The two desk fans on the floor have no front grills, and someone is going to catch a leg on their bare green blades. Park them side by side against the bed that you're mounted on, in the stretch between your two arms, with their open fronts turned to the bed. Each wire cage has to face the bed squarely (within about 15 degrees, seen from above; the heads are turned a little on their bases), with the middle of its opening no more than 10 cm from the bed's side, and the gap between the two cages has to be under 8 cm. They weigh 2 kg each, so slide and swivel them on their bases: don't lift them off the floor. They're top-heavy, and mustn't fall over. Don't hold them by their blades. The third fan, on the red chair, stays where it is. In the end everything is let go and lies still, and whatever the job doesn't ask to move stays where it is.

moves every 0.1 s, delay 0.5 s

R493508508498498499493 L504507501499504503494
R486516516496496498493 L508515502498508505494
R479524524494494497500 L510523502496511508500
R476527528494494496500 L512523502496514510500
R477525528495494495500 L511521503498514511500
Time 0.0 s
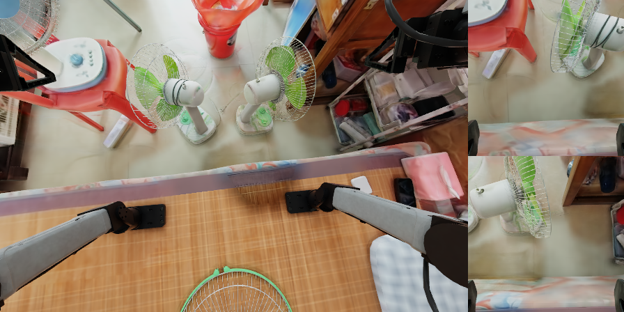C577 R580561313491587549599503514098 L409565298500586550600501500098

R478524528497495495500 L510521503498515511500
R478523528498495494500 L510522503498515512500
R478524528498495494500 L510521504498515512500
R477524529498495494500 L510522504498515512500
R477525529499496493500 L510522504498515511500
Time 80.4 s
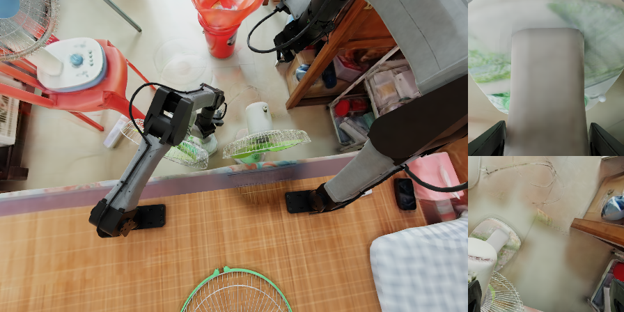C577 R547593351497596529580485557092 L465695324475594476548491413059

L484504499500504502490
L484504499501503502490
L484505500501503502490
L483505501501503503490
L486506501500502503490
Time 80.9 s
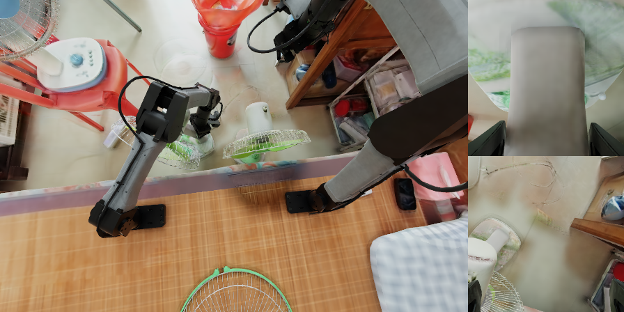C577 R547593351497596529580485557092 L460695324473594478542491410059

L487506501501501503490
L489506501501500503490
L490507500501500503490
L490507501501500503490
L490507501501500503490
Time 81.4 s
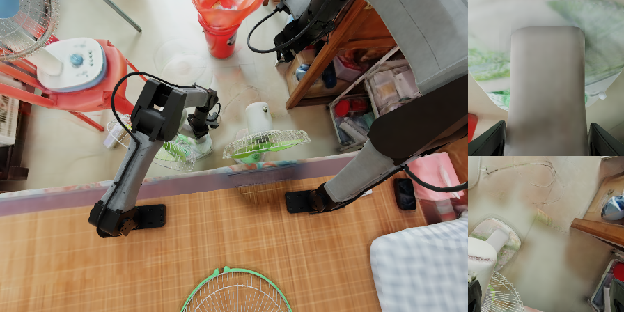C577 R547593351497596529580485557092 L458694323473594479538490408059

L491506501
L492506500
L494506499
L497505498
L499505497
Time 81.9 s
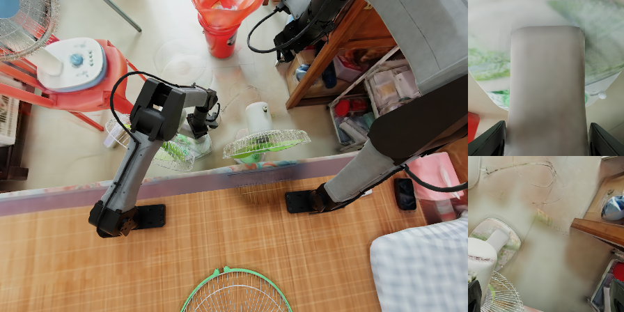C577 R547593351497596529580485557092 L457694324473594480537491408059

L499505497
L499505497
L499505497
L499505497
L499505498
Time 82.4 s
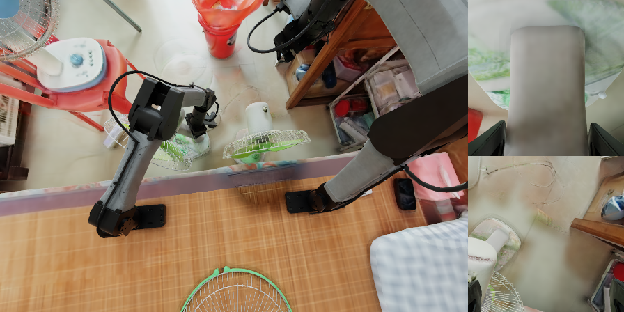C577 R547593351497596529580485557092 L455694324471594480537492408059

L499504498
L499504498
L499504498
L499504498
L499504498
L499504498
L499504498
L499503498
L500502499
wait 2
L502501499
hold
L502500499
hold
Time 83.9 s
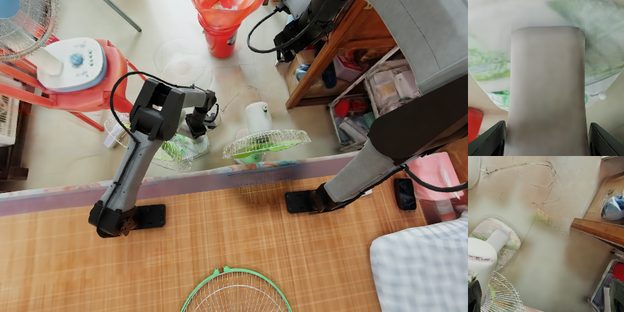C577 R547593351497596529580485557092 L455695324470593481537493407059

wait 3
L500501500498497499490
L498502501497495500490
L496502501497492500490
L494501500497488499490
L492500499498484499490
L492500497498480499490
L494500495498479499490
L496500493498478499490
L498499491497477498490
L500499491498476498490
L501499491498475498490
